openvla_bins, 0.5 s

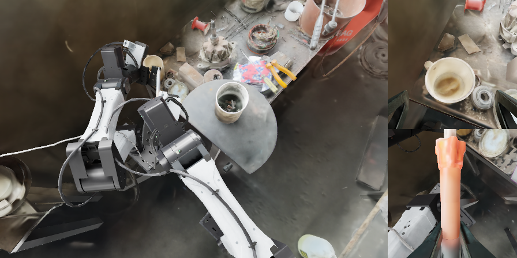R -106 -5 641, -37 -19 91, 92 8 39, 18. L -175 -234 827, 33 -50 80, 92 36 -16, 98. Camera 849, 0 -29 -96

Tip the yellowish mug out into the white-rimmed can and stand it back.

122 72 141 127 116 174 11 131 94 81 107 120 130 255
